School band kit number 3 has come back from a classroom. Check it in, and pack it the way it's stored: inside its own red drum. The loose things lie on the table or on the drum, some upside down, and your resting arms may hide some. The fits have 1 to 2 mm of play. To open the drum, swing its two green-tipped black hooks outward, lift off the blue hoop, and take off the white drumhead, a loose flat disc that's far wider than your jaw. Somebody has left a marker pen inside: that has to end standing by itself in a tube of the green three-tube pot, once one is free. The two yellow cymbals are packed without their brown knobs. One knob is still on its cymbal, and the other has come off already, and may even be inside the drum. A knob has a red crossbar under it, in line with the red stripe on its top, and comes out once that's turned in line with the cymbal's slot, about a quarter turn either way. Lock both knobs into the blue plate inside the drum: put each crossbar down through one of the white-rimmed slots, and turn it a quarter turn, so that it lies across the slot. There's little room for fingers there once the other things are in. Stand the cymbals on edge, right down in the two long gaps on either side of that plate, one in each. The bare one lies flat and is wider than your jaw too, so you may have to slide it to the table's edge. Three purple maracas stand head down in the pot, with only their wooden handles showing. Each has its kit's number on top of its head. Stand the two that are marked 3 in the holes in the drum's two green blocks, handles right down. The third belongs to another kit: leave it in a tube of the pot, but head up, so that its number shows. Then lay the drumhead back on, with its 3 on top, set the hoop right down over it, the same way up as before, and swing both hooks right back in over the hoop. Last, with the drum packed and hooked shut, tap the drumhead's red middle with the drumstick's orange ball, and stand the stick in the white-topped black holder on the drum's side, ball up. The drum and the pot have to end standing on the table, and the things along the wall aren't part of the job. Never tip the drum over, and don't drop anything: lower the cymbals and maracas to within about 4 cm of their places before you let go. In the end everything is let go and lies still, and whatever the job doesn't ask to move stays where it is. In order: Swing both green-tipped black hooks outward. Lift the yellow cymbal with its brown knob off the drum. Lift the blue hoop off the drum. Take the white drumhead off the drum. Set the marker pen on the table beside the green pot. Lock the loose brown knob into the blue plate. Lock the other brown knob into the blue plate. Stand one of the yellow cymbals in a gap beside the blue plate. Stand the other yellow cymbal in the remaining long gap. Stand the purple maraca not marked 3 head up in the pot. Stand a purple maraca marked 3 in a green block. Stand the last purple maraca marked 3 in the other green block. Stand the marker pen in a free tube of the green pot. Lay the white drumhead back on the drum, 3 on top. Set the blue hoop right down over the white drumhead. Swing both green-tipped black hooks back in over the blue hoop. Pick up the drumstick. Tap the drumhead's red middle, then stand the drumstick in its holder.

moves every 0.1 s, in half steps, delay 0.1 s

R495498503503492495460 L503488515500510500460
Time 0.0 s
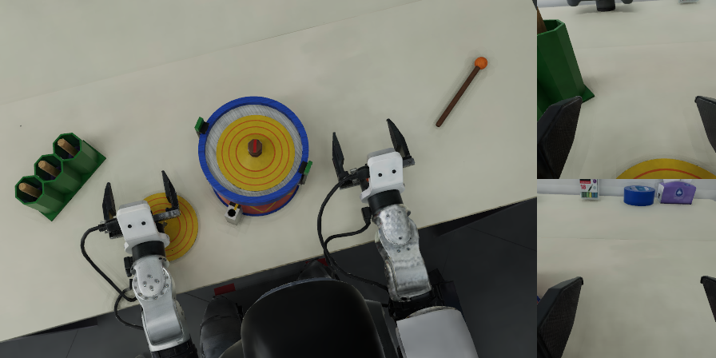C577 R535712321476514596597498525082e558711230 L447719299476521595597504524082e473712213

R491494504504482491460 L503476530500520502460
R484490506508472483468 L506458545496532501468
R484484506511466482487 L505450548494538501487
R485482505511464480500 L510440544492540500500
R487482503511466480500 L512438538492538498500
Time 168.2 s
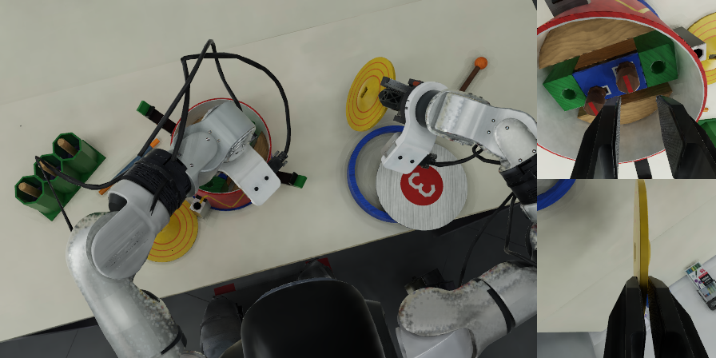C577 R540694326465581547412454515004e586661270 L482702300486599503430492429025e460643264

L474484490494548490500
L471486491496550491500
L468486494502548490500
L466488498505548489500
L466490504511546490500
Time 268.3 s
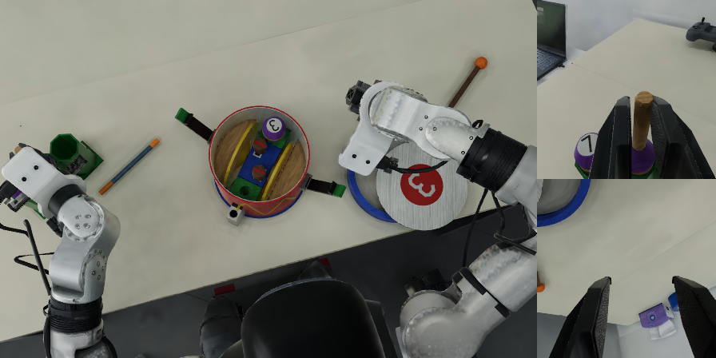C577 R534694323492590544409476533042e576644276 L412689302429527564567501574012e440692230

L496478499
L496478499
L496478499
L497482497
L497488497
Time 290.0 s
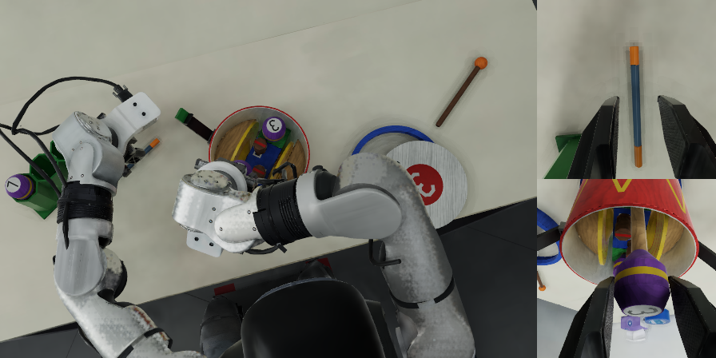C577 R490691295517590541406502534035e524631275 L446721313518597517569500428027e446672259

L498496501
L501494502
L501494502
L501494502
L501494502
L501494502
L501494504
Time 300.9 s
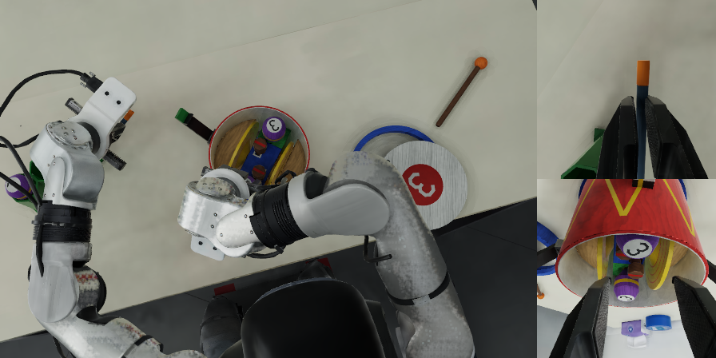C577 R490698295517590540406502534042e522634277 L442706319517586548580517443006e440670252

L476424515546482488494
L474426514546482486494
L471430509548482487494
L467432509548482487494
L466432504548482487494
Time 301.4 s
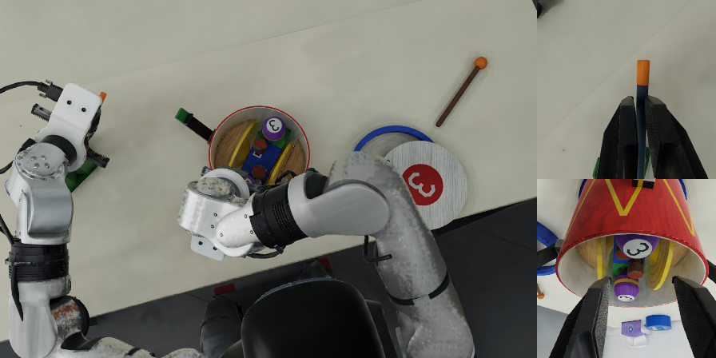C577 R490698295517590540406502534042e522634277 L435695320514566574589525461006e436672242

L464434504550482487494
L462438497550480487494
L462440495550478487494
L461440493550478489494e505540464
L461444491548478489494e507544469
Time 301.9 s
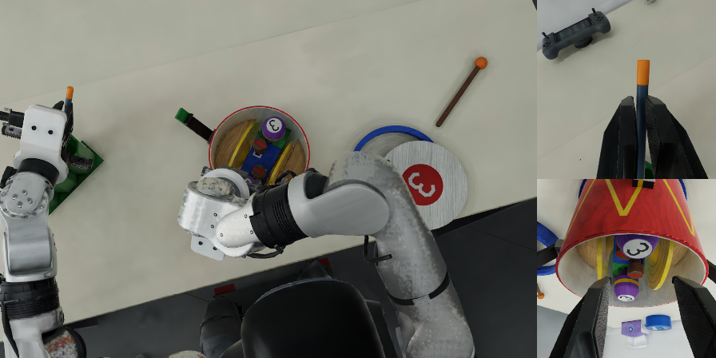C577 R490698295517590540406502534042e522634277 L428687319507539592595524483006e434678233

L462450487548478489494
L459454482547474491494
L466462479547474491494
L469464476546474490494
L476470474545474492494
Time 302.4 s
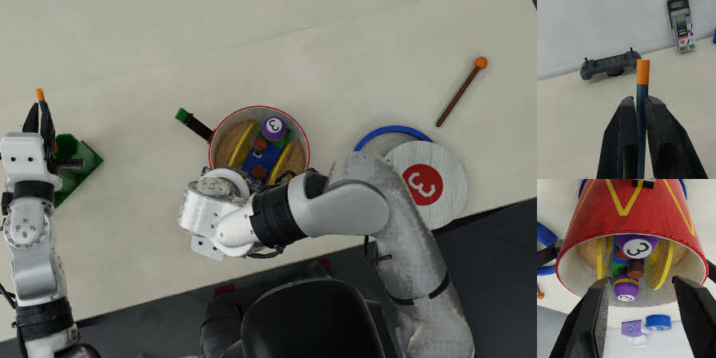C577 R490698295517590540406502534042e522634277 L421683316492509599599515506006e437688227

L480474473543474492494
L490484473539476493494
L496488474532480493494
L499492479525484498494
L500498484518488500494
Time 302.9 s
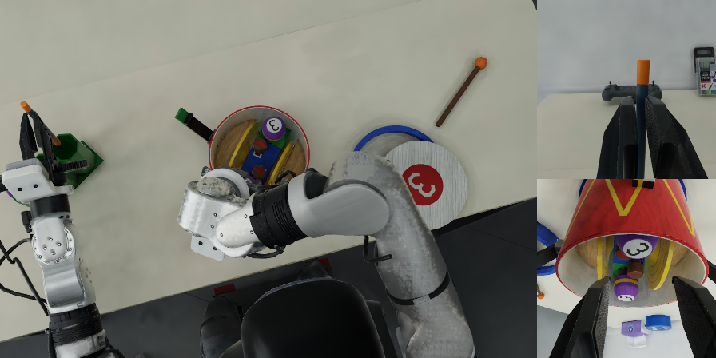C577 R490698295517590540406502534042e522634277 L419681311476484596597502525006e444698225

L501504486512490501494
L501516488506492499494
L502514490504496501494
L502508492
L501504494
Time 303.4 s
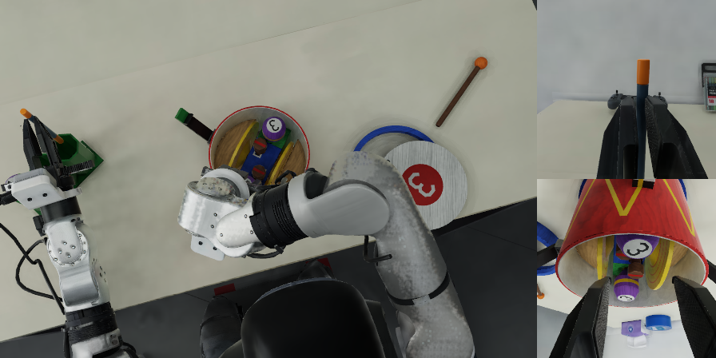C577 R490698295517590540406502534042e522634277 L419682310470476592595498531006e447701225

L501504494
L501504494
L501504494
L503502497
hold
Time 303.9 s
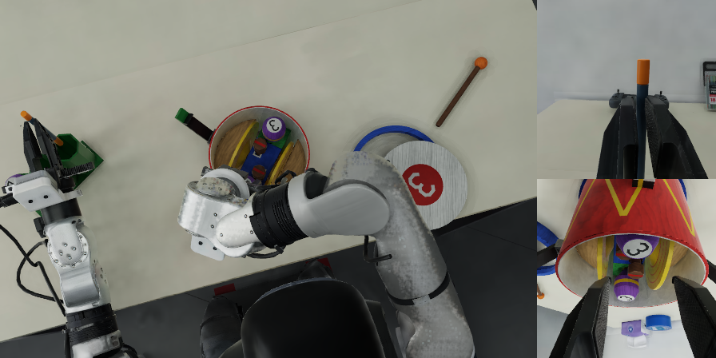C577 R490698295517590540406502534042e522634277 L419683309470476592595499531006e447701225

hold
hold
hold
L500516500
L500534500
L498556500
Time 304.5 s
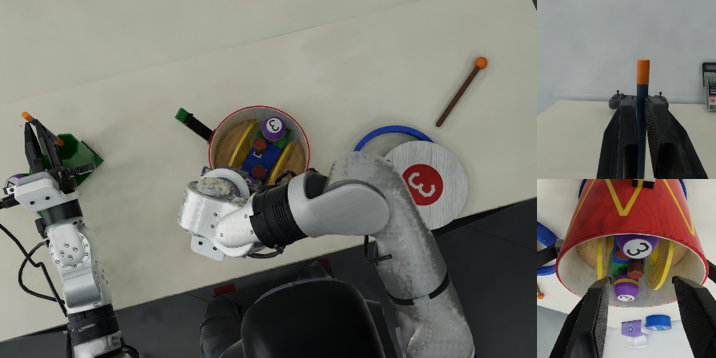C577 R490698295517590540406502534042e522634277 L419684309470475592595499531006e448702225

L500564500
L500556500
L501546502
L501536502
L501532502
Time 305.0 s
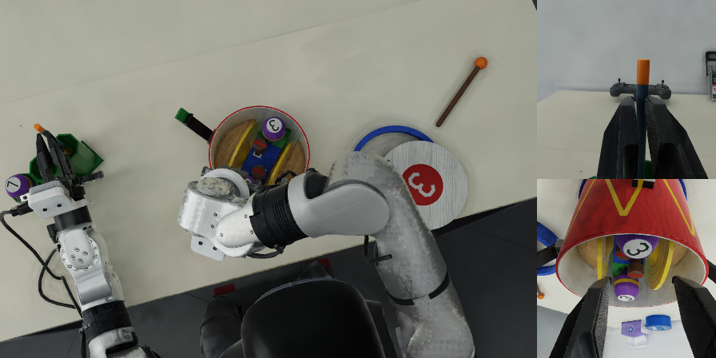C577 R490698295517590540406502534042e522634277 L419695309469476592595499532006e452705226

L503526503
L503522503
L505516503
L505516503
L505516505
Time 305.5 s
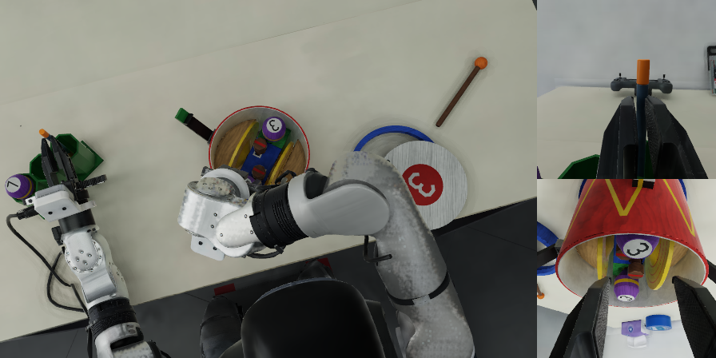C577 R490698295517590540406502534042e522634277 L419700308469476592595499532006e453706228

L505518505
L505516503
L505510503
L505504503
L505502505
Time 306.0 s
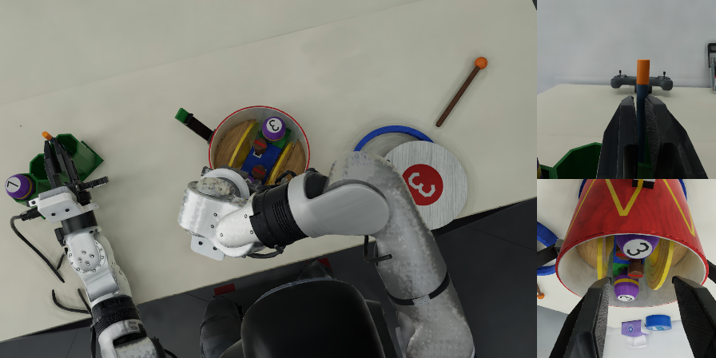C577 R490698295517590540406502534042e522634277 L419702308469476592595499532006e454706229

L505502505
L505502505500502500520
L503502503500500500520
L503502503500500500515
hold
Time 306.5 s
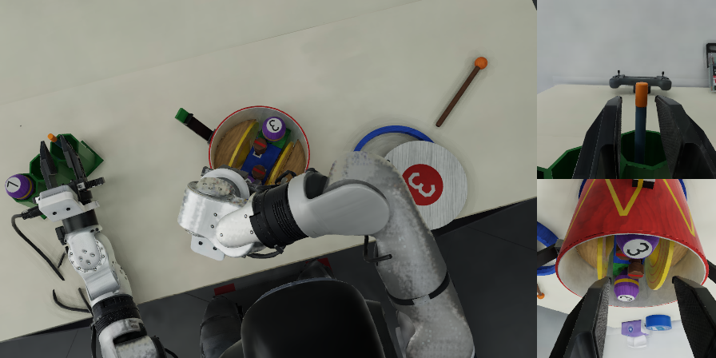C577 R490698295517590540406502534042e522634277 L419702309469476592595499531024e454706229

hold
hold
hold
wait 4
R499500496498498510500 L504500482
R498498491493496519500 L510498467
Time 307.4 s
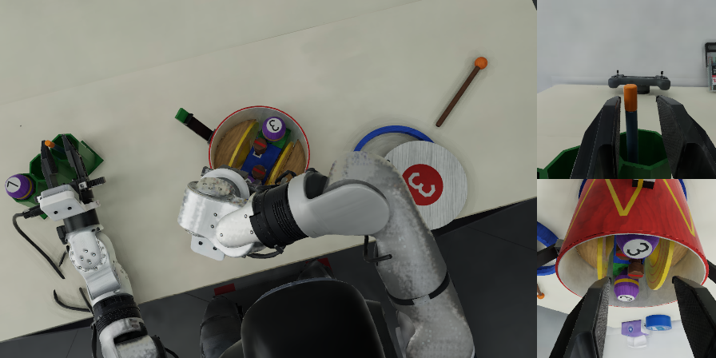C577 R490698295516590540406502534042e524634277 L420703309470476592595499531025e454706229

R500498484489492530500 L515494456
R501500478485490536500 L515490456
R500500473484490539500 L508490473
R499500471484488541500 L503490488
R497498470484488541500 L497494497
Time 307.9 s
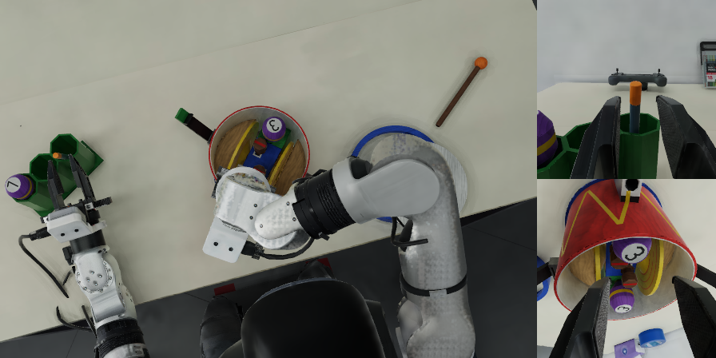C577 R491697292492594533407481532042e535633282 L423703301470476592595500531025e455707220

R499496471484488541500 L495498497
R497496468484488541500 L495500497
R498498467483488543500 L495500497
R500498465483488543500 L495500497
R500496465483488543500 L497500497
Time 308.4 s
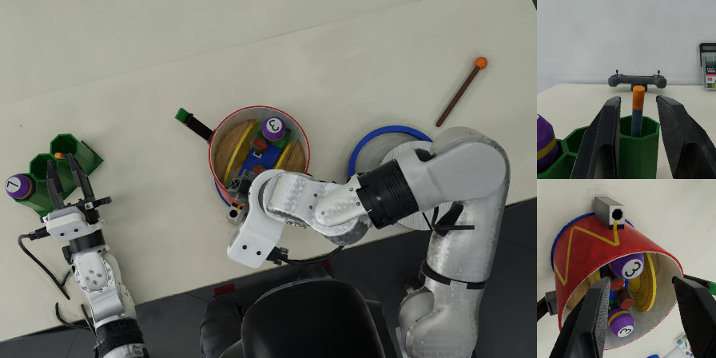C577 R492696289461590521416456533042e552638285 L423702301470475592595500531025e455707220

R502494466485488544500
R502492466485486544500
R502492466487488544500
R503492464485488544500
R507494463485488544500
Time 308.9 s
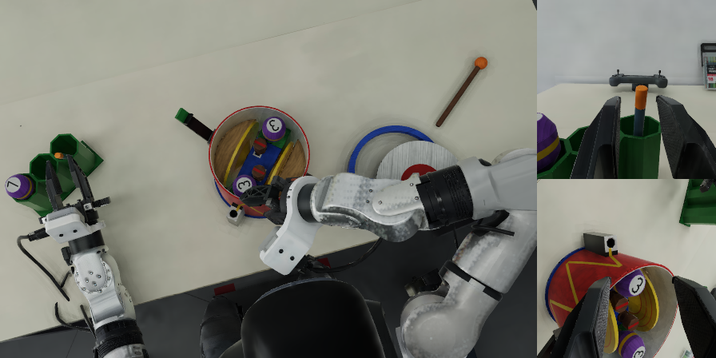C577 R494695284434575509433436539042e569647282 L422702301470476592595500531025e455707220

R513494464483488543500
R518496461483490545500
R518496459483490545500
R523498462483492545500
R528498461481494543500
